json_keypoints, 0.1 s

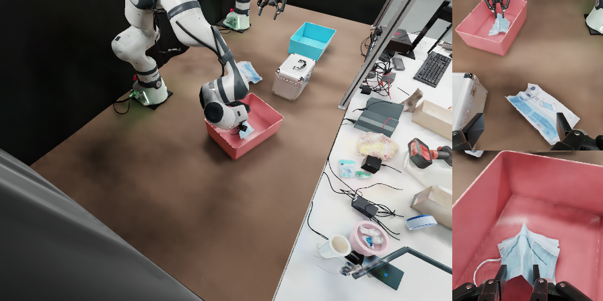R 553 -519 75, -2 61 -79, 100 1 -1, 35. L 395 52 336, 1 -62 -79, -100 -1 0, 88. Camera 859 -1158 865, -29 50 -82, 85 52 2
{"right": {"points": [555.2, -592.7, 169.7, 525.5, -519.4, 75.4, 580.1, -518.6, 74.6]}, "left": {"points": [394.3, 126.0, 430.4, 341.4, 51.3, 336.0, 449.2, 52.2, 336.3]}}

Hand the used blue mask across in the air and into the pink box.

{"right": {"points": [555.2, -592.9, 172.5, 542.8, -519.3, 78.0, 563.1, -519.0, 77.7]}, "left": {"points": [394.2, 126.0, 430.7, 341.1, 51.3, 336.3, 449.1, 52.4, 336.5]}}
